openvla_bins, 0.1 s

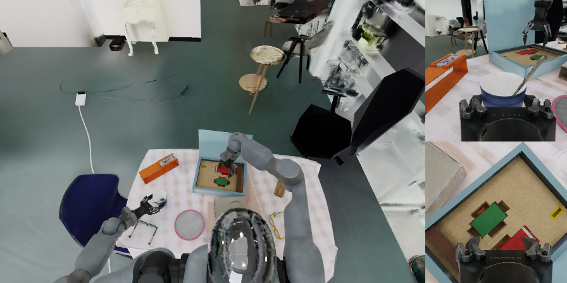R 70 198 1373, -20 66 73, -65 -65 40, 81. L -291 322 1257, 61 -32 72, 75 51 -41, 74. Camera 1258, 1 -63 -78

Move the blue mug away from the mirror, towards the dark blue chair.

127 130 125 133 119 108 208 116 123 134 128 125 125 85
